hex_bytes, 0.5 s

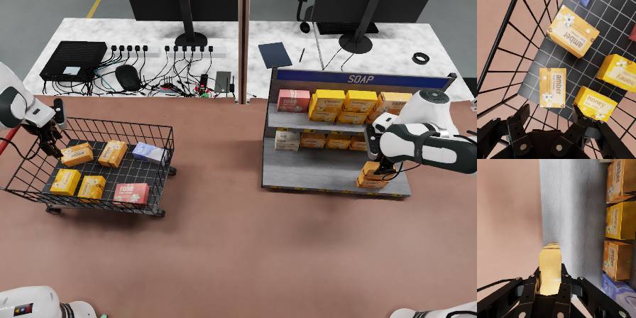R 502 844 500, 0 100 0, 8 0 100, 34. L -637 797 557, -1 100 -1, 37 0 -93, 82. Camera 1011, 0 84 54, 100 0 0

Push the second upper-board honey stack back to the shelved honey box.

7C982481E7E07DC7ECFF5800800800800800800143
